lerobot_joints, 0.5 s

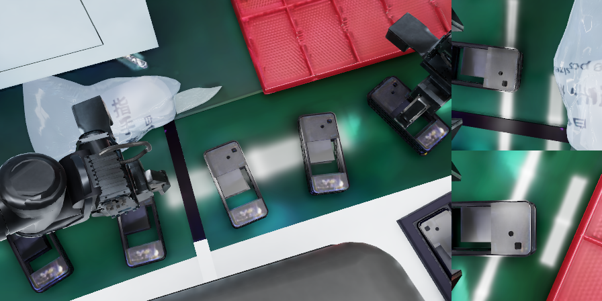R joints -53 -64 79 -84 -67 65 7, 362 -443 69, -1 0 -100, 42 -91 0, 92. L joints -64 44 -101 -108 147 11 69, 327 113 113, 0 0 -100, 11 -99 0, 92. Camera 145 0 907, 27 -8 -96, -27 -96 0
{"right_j1.pos": -52.7, "right_j2.pos": -63.6, "right_j3.pos": 79.2, "right_j4.pos": -84.4, "right_j5.pos": -67.3, "right_j6.pos": 64.8, "right_j7.pos": 7.0, "right_grip.pos": 86, "left_j1.pos": -64.1, "left_j2.pos": 43.8, "left_j3.pos": -101.0, "left_j4.pos": -108.5, "left_j5.pos": 146.6, "left_j6.pos": 10.7, "left_j7.pos": 69.1, "left_grip.pos": 86}

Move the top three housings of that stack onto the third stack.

{"right_j1.pos": -54.7, "right_j2.pos": -65.9, "right_j3.pos": 78.1, "right_j4.pos": -87.8, "right_j5.pos": -68.7, "right_j6.pos": 67.5, "right_j7.pos": 6.3, "right_grip.pos": 86, "left_j1.pos": -64.1, "left_j2.pos": 43.8, "left_j3.pos": -101.0, "left_j4.pos": -108.5, "left_j5.pos": 146.6, "left_j6.pos": 10.7, "left_j7.pos": 69.1, "left_grip.pos": 86}
